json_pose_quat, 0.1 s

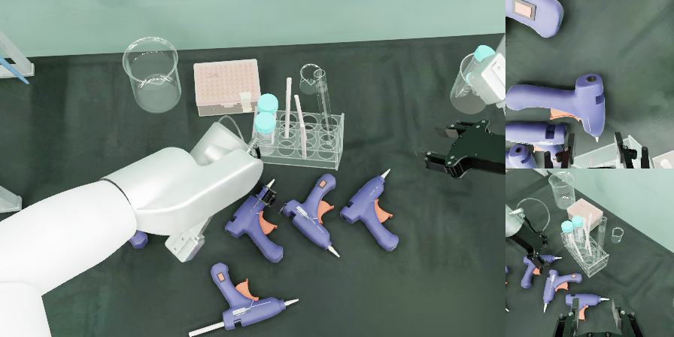R 501 -185 250, 52 56 -65, 74 -67 1, 42. L 528 55 43, 23 -25 -94, 65 76 -4, 51. Camera 68 78 1071, 44 -1 -90, -2 -100 0
{"right": {"position": [0.501, -0.185, 0.250], "rotation": [0.167, -0.829, -0.368, -0.386], "gripper": 0.042}, "left": {"position": [0.528, 0.055, 0.043], "rotation": [0.154, 0.336, 0.926, -0.079], "gripper": 0.051}}

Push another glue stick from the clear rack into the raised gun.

{"right": {"position": [0.501, -0.185, 0.249], "rotation": [0.167, -0.829, -0.368, -0.387], "gripper": 0.041}, "left": {"position": [0.526, 0.055, 0.020], "rotation": [0.153, 0.336, 0.926, -0.078], "gripper": 0.050}}
